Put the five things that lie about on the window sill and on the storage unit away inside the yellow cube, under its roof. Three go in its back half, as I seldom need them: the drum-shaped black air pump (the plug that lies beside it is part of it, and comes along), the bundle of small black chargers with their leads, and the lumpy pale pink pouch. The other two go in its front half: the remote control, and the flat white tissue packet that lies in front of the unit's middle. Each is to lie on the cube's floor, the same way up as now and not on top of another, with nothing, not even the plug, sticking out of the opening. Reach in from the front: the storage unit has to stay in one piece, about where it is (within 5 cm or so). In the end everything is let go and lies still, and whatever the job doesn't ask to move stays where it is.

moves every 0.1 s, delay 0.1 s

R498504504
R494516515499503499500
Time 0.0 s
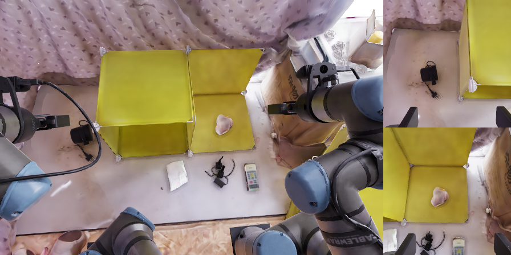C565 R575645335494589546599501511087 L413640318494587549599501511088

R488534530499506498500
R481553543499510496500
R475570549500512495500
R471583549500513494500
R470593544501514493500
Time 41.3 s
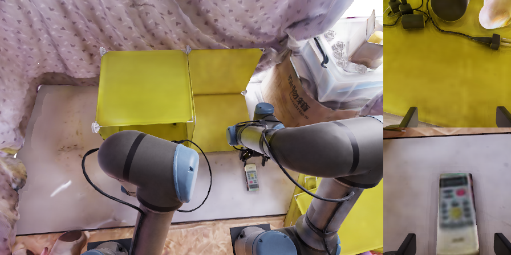C565 R587768323502583444400500496087 L485765340480576562595500530088

L522510466495503499500
L505502491
hold
hold
hold
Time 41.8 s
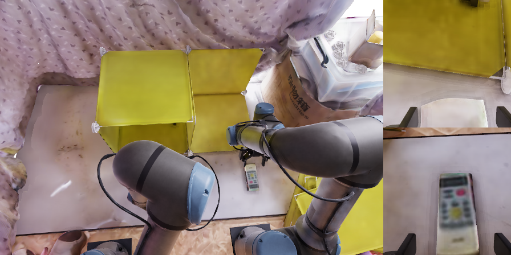C565 R587768323502583444400500496087 L494769326484580558597500526088

L499508501
L498526500
L497534500
L498523499
L499507500
hold
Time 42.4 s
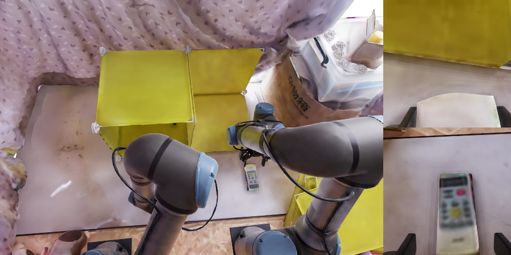C565 R587768323502583444400500496087 L493777326484580558597500526088

hold
hold
L500500500500500500460
L500500500500500500460
L500500500500500500460
L500500500500500500460
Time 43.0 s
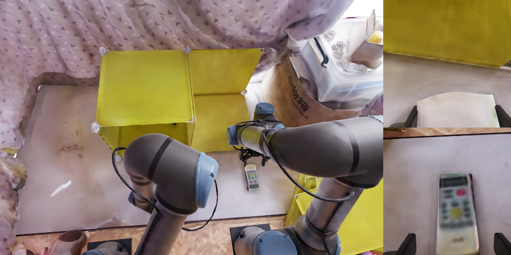C565 R587768323502583444400500496087 L493777326484580558597500526081

L500500500500500500460
L500500500500500500460
L490490512
L464467538499501499490
L438446558500502500490
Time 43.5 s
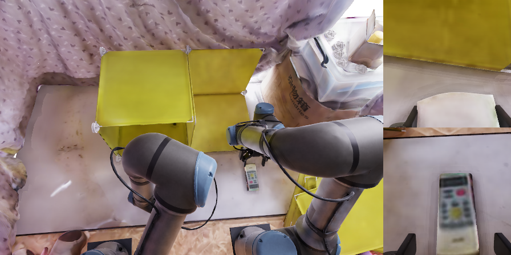C565 R587768323502583444400500496087 L491775329484580558597500526081

L438448551
L466472524
L490492505
hold
hold
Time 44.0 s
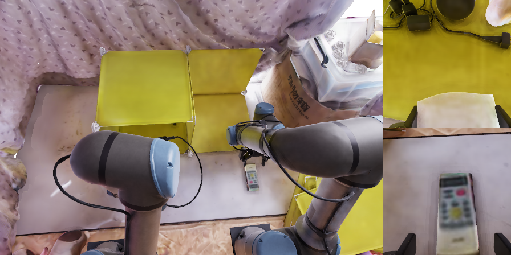C565 R587768323502583444400500496087 L473761344485580559597500524081

hold
L488507519500501500490
L457523560500502500490
L421538594
L419536584500502500490
L453520542
L487505510
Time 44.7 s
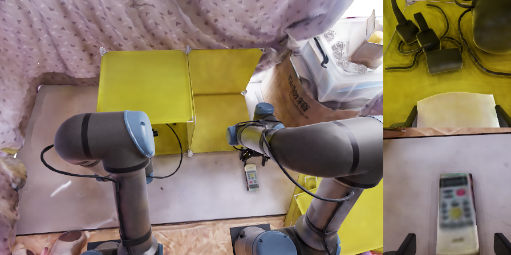C565 R587768323502583444400500496087 L450772371487580559598500522081

hold
hold
hold
L500499500500500500514
L500498500500500500507
L500493500500500500507
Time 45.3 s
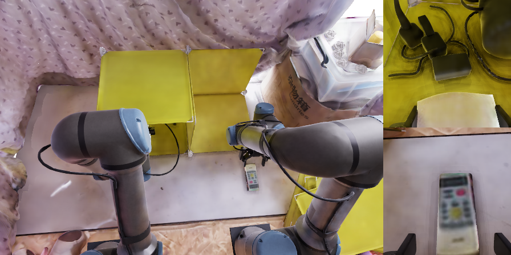C565 R587768323502583444400500496087 L448772373487580559598500521082

L500488500
L500484500
L500483500
L500483500
L500490500
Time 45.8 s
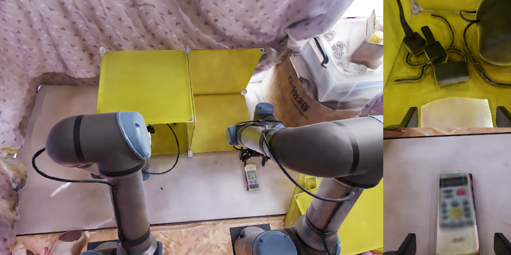C565 R587768323502583444400500496087 L448766372487580559598500521088

L500496500
hold
hold
L509497488498499501500
L530488455493498504500
L551475410488497509500
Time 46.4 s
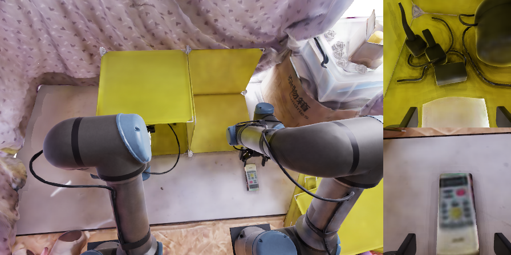C565 R587768323502583444400500496087 L450764369486581557598501522088

L553465373487498514500
L536463359489499518500
L514467374493500518500
L502477414497501514500
L498490462499501506500
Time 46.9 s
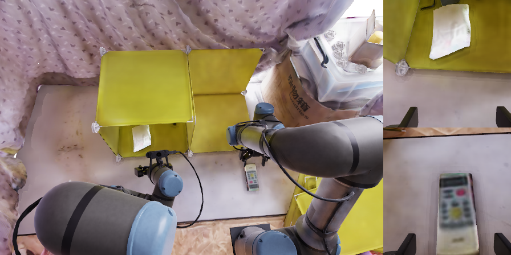C565 R587768323502583444400500496087 L466749316465583543594528522088

L499498491
hold
hold
hold
hold
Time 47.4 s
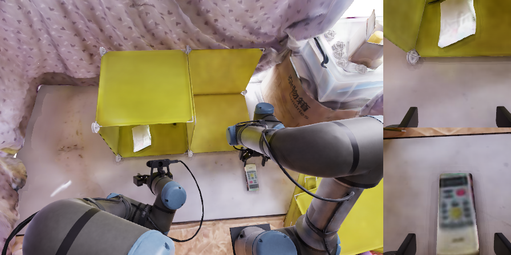C565 R587768323502583444400500496087 L466748310463582543593531521088

L500498503
L498490511
L496476522501500499500
L492461533502501499500
L487447538502502498500
L481433539502502499500
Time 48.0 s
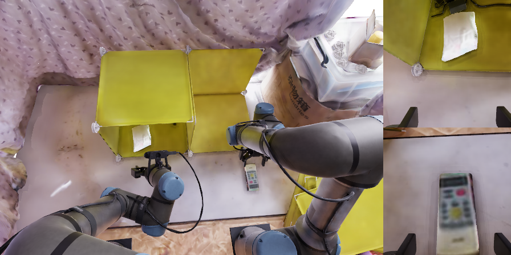C565 R587768323502583444400500496087 L464738318464582544593530521088

L475420535503502499500
L470411528503502500500
L466406517504503500500
L466406505504503501500
L468410493504502501500
